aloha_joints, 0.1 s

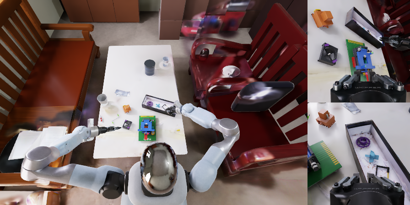R joints 28 47 -87 79 79 -17 -13, 633 -120 99, 42 50 -76, 79 -62 3, 19. L joints 86 22 -18 -105 -124 20 34, 419 265 208, 36 -73 -58, -21 -67 71, 19. Camera -90 32 1383, 53 -3 -85, -3 -100 2
[1.503, 0.383, -0.307, -1.828, -2.162, 0.347, 0.597, 0.18, 0.489, 0.820, -1.525, 1.375, 1.387, -0.302, -0.230, 0.18]

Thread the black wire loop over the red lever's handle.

[1.477, 0.396, -0.285, -1.825, -2.163, 0.350, 0.596, 0.19, 0.437, 0.846, -1.506, 1.276, 1.422, -0.258, -0.219, 0.19]
